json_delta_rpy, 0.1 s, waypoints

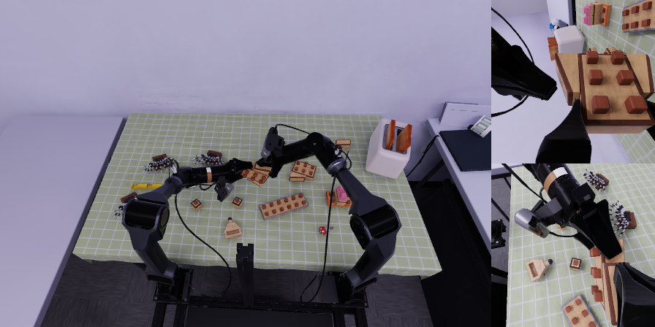R 335 -1 260, 17 72 -67, 98 -22 1, 0. L 343 51 198, 31 -91 -26, 8 29 -95, 63. Camera -195 18 1016, 57 4 -82, 3 -100 -2

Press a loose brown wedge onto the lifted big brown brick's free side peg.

{"right": {"position": {"x": 0.6, "y": -2.6, "z": 4.5}, "rotation": {"roll": 0.0, "pitch": 0.2, "yaw": -0.6}}, "left": {"position": {"x": -0.8, "y": -0.2, "z": 0.6}, "rotation": {"roll": -0.5, "pitch": -0.3, "yaw": -0.3}, "grip": 0.23}}
